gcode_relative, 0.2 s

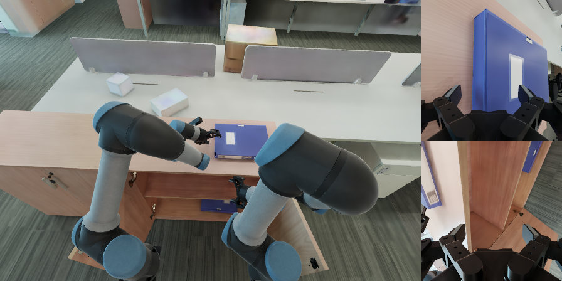R 323 -119 848, 48 46 -75, -80 -13 -59, 85. L 621 -24 868, 34 -65 -68, 0 -72 70, 85. Camera -102 -4 1757, 63 0 -78, 3 -100 3

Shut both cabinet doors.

T1 G91 G1 X2.0 Y-25.8 Z2.5 A-0.9 B0.7 C1.0 S84.6
T2 G91 G1 X-14.8 Y42.9 Z11.8 A-0.2 B1.1 C-2.6 S85.0
